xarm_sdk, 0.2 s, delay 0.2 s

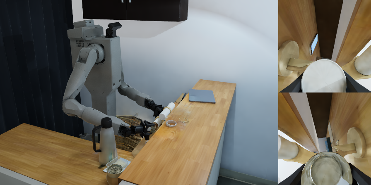R 575 -341 117, 69 71 -14, -19 -1 -98, 59. L 592 -110 116, 76 -64 -13, 16 -1 99, 50. Base. Head 0 40. Camera 1034 -1834 960, -33 88 -34, 94 35 0
right.set_servo_cartesian([574.7, -340.6, 117.4, -97.9, 7.2, -45.2])
right.set_gripper_position(556)
left.set_servo_cartesian([592.3, -110.1, 116.0, 97.7, 5.3, 50.8])
left.set_gripper_position(468)
base.move(0.0, 0.0, 0.0)
head.move(0.0, 39.9)

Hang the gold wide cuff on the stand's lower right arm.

right.set_servo_cartesian([577.4, -338.4, 116.6, -97.1, 8.0, -45.5])
right.set_gripper_position(494)
left.set_servo_cartesian([592.4, -110.1, 116.0, 97.7, 5.3, 50.7])
left.set_gripper_position(428)
base.move(-0.1, -0.1, 0.0)
